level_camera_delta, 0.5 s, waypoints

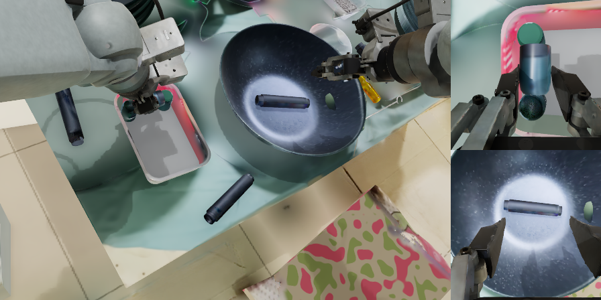R 355 510 472, -12 87 49, 97 0 24, 59. L 57 649 442, 28 89 37, 46 21 -86, 30. Camera 701, 26 84 47, 95 -30 0

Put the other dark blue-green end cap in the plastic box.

R500500500500500500501 L497525505500500500488
